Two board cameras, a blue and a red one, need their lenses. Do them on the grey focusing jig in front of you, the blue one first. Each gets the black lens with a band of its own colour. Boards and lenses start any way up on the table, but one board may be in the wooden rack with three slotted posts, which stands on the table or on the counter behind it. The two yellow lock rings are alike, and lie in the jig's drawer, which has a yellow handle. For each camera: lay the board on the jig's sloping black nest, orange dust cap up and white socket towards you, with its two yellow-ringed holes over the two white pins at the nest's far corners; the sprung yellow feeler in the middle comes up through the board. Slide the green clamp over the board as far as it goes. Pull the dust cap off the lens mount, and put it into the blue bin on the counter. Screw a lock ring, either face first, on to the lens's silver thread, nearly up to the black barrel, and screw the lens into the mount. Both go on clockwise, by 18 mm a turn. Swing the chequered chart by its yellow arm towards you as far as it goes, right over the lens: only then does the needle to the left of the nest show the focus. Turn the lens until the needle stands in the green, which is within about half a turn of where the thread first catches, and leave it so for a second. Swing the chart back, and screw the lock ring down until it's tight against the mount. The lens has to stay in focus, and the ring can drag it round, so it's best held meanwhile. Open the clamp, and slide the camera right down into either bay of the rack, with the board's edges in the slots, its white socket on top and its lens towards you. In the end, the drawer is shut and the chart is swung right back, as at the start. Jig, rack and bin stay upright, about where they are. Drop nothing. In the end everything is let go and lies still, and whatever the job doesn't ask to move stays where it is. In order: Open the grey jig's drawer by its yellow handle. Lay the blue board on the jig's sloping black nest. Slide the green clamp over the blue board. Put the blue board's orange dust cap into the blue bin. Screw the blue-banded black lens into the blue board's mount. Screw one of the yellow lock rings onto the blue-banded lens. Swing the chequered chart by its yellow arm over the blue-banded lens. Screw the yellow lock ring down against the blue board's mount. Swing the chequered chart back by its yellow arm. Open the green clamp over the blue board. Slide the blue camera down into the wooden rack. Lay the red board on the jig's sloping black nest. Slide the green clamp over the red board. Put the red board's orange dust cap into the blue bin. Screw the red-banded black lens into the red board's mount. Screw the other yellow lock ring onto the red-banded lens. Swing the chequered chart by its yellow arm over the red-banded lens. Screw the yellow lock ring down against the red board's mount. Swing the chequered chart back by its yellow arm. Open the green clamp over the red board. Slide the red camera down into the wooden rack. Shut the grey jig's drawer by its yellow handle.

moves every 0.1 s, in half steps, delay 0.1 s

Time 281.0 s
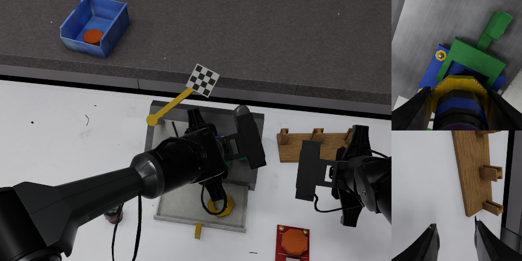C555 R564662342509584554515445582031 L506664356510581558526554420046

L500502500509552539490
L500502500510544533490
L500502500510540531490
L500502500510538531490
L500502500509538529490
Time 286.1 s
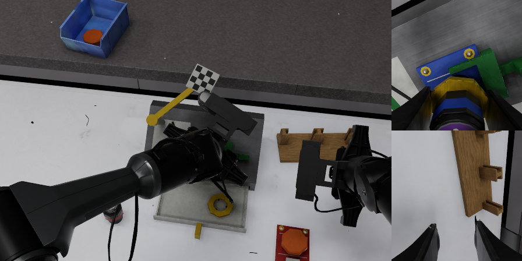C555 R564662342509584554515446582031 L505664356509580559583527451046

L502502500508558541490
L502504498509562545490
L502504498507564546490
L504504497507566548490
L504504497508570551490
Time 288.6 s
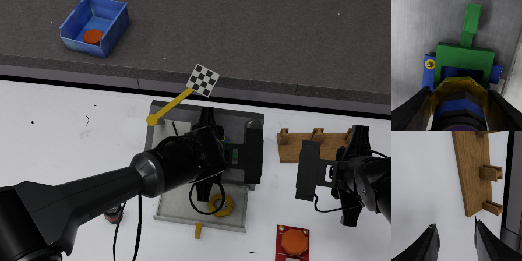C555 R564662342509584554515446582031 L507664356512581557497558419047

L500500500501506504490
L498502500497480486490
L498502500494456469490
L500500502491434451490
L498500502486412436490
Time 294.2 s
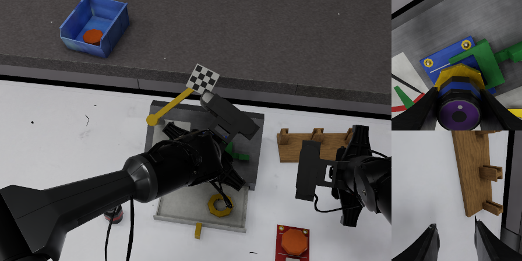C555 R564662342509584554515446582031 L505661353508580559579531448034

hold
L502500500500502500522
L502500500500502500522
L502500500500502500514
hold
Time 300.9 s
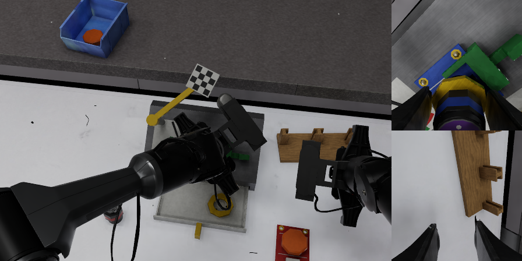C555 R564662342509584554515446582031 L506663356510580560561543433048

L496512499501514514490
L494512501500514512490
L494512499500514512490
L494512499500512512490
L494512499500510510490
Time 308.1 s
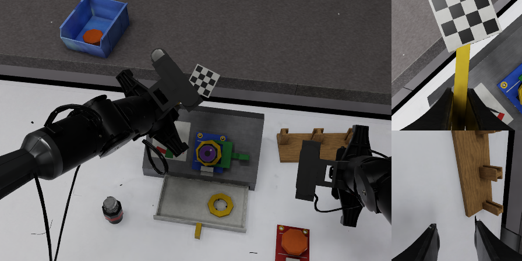C555 R564662342509584554515446582031 L489640365534562571563541434010

L515500483498522509500
L516502479501534518500
L516506477504540524500
L516506475505542528500
L514508475506544529500
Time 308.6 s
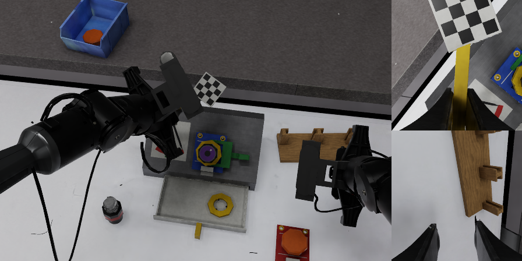C555 R564662342509584554515446582031 L491641364539566565546547425010

L511510473506544531500
L511510471506544531500
L507510472506544531500
L505510473506544529500
L503510473504544530500
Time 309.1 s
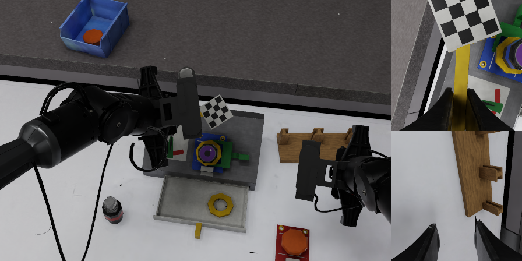C555 R564662342509584554515446582031 L492643360542572556511557418010

L503510471504544530500
L501512471502544530500
L499510472501542528500
L498508478499530518500
L498508478499530518500
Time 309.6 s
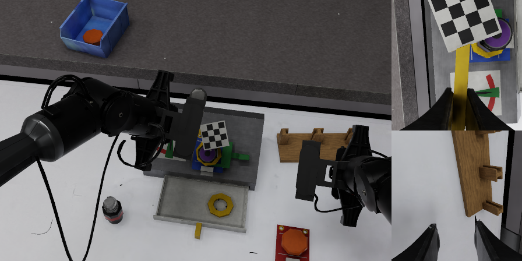C555 R564662342509584554515446582031 L492646357542578547479558422010

L496508478502532522500
L496506478502532522500
L496506480501528518500
L499504482501526516500
L499504484501524514500
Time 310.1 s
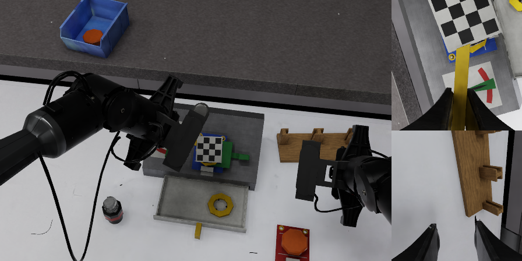C555 R564662342509584554515446582031 L492647355540582540456556430010

L501502486500518510500
L502500487499512506500
L504500489498508502500
L504500489498508502500
L504500489498506502500
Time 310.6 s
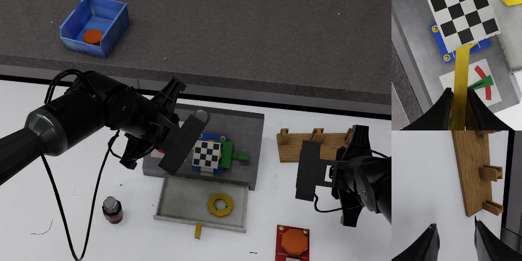C555 R564662342509584554515446582031 L491648354538584538449554433010

L504500489498506502500
L502500489498506502500
L502500489498506502500
L502500489
L502500491
L502500491
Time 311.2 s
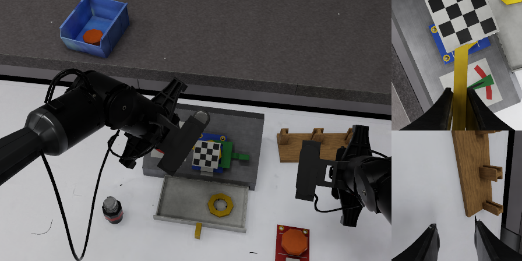C555 R564662342509584554515446582031 L491648354538584538447554434011

L502500491
L502500491
L501500494
L501500494
L501500494
L501500494
L501500494
L501500494
L501500494
L501500496
L501500496
L501500496
L501500496
L501500496
L501500496
L501500496
L501500496
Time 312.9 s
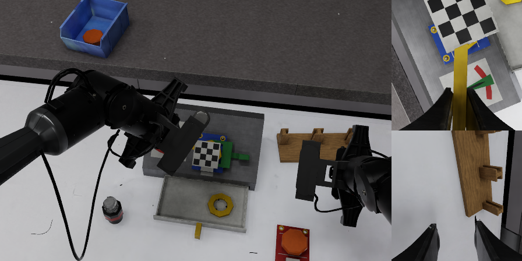C555 R564662342509584554515446582031 L491648354538584538446554435011

L501500496
L501500496
L501500496
L501500496
L501500496
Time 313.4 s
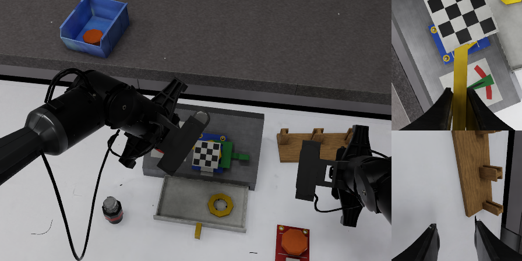C555 R564662342509584554515446582031 L491648354538584538446554435011

L504496501498486488500
L507492507496472478500
L510488512494460471500
L514482520495452462500
L515480524496448458500
L515478526496446456500
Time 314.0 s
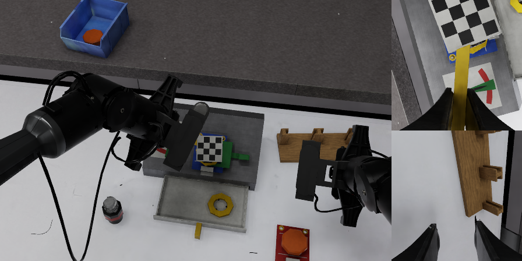C555 R564662342509584554515446582031 L492647355540582541458556428010

L511476526496446456500
L509476529496446456500
L507476527498448458500
L505476528498448460500
L503476528500450459500
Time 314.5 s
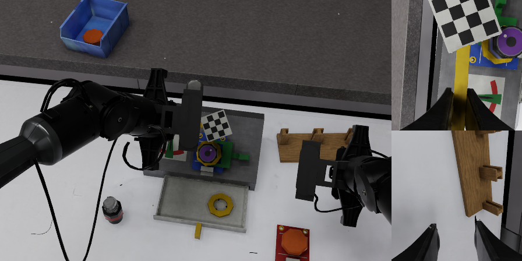C555 R564662342509584554515446582031 L493644359542575551494559419010

L499476529501452461500
L497476529501454461500
L495476529501456461500
L493476528500454459500
L493476528500454457500
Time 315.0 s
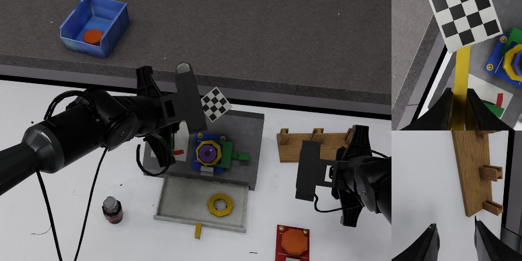C555 R564662342509584554515446582031 L492642362538569562527555421011

L492480524501460461500
L494482520500468467500
L495486517498470468500
L495486515496470466500
L496488513499478472500
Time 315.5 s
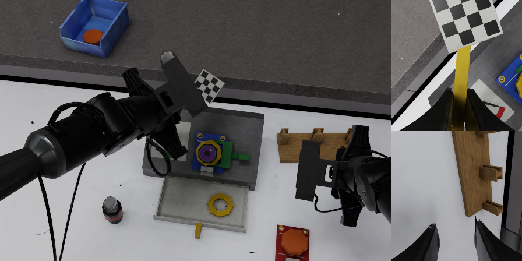C555 R564662342509584554515446582031 L490640365533564570557545432011

L500490508500486480500
L501492506503494485500
L503492506504496489500
L503492506504498489500
L503492506502498489500
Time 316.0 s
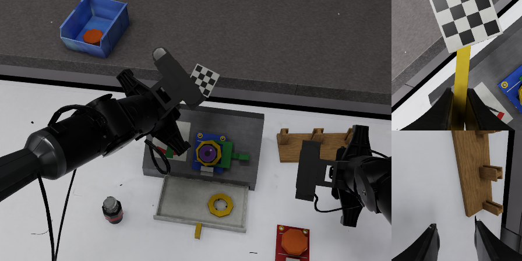C555 R564662342509584554515446582031 L490640365531563571565541436011

L503492506502498489500
L503494506502498491500
L503494504501498494500
L503494504
L503494504
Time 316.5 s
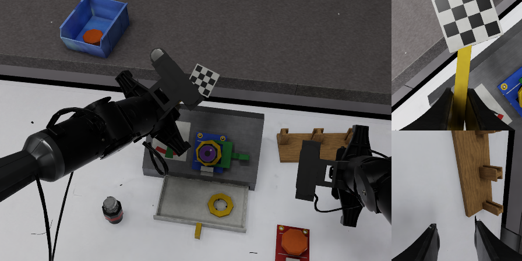C555 R564662342509584554515446582031 L489640365532561572566540436011

L503494504
L503494504
L503494504
L501494504
L501496504
L501496504
L501496504
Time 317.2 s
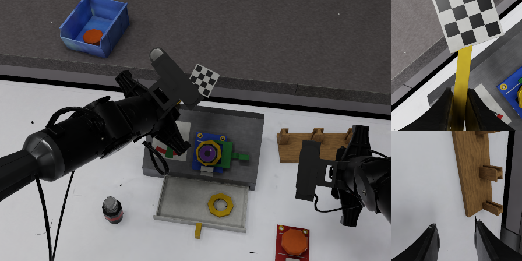C555 R564662342509584554515446582031 L489640365532562572566539436011

L503496504
L501496504
L500496502
L500496502
L500496502
L500496502
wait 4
L500498502502500500523
L502498502502500498523
L498506498500502502513
L491524494498502511500
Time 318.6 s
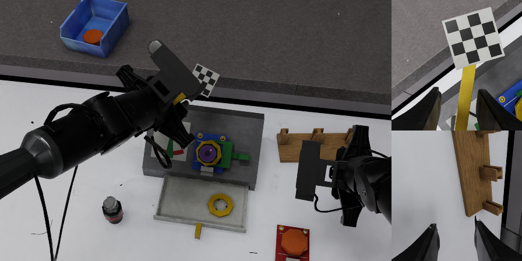C555 R564662342509584554515446582031 L491636366535558573570536438032

L489528494496502511500
L489524496496500509500
L491520496498500509500
R480492502498500498500 L493516497
R462484503493498497500 L496512499
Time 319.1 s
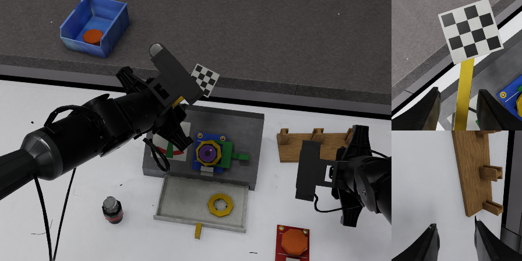C555 R564662342509584554515446583031 L490638366534559573567539437033

R441470511493498497500 L498506498
R428462518 L500504500
R434466518
R432474519 L496502489496500501500
R428480520502500498500 L490502479494500501500
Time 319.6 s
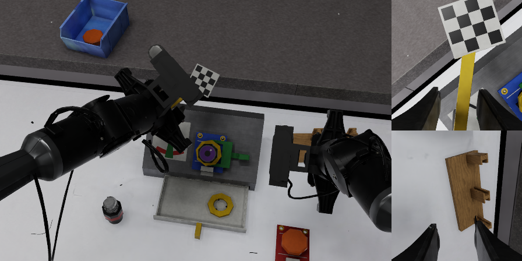C555 R553656344509585552514447584031 L490638366533560573567539437033

R432484519 L489502474494500503500
R430498517504500497500 L483486473496498501500
R428508518504502497500 L477474474498496500500
R430516515 L473470477498494498500
R429522513504502497500 L453468478497490496500
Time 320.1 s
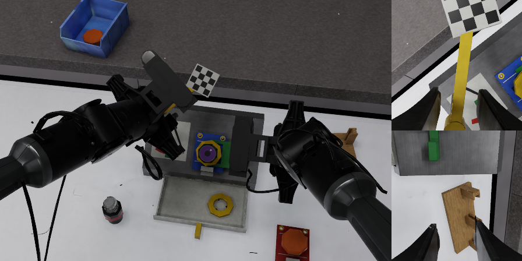C555 R536655349509584554514446583031 L486638361530563571568538437033

R429526509504502499500 L435470480495484497500
R448518506 L442476486495486497500
R461518509 L437474488495484497500
R468518516506500499500 L432470484497482494500
R482526526 L438468483499486494500
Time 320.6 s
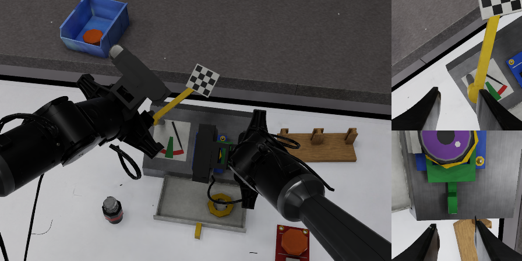C555 R524662350509584554515446583031 L476632357526564572574535443033

R496532533504500499500 L449468487501488496500
R502530530502500498500 L470480493502494498500
R504526524499500496500 L486494499
R509510517 L494504501
R508496511 L496506503
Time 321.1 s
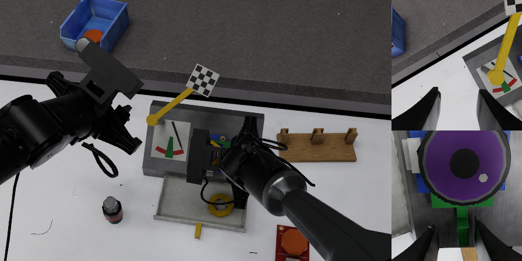C555 R522670353508585553515447583031 L468626355523563574579533448033

R506486509 L496506503
R505484507 L496506503
R505484507506500497476 L498504502
R505486505504500497476
R505488503504500497489
